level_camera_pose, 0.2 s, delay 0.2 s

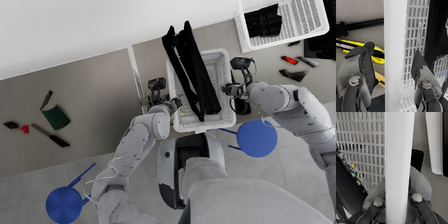R 225 613 119, -38 87 32, 92 36 13, 6. L 8 599 60, 30 86 42, 91 -39 14, 43. Camera 768, -4 100 1, 100 4 0
R556653280462587532592536513006 L502650265530586542591461514043

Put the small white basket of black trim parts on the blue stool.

R561653278463587533593536510000 L495636264530585543591461514043
